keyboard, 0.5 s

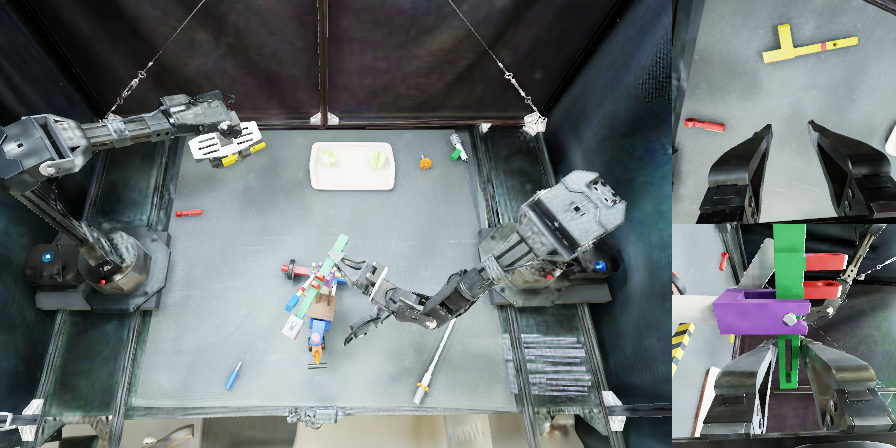R 8 788 288, -87 -1 50, -2 -100 -5, 18. L -238 861 554, -13 97 20, 91 4 41, 34. Camera 974, 1 91 42, 100 -2 0

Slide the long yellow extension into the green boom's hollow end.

R> x18 L> a18 f24 w46 i1 q5 x1
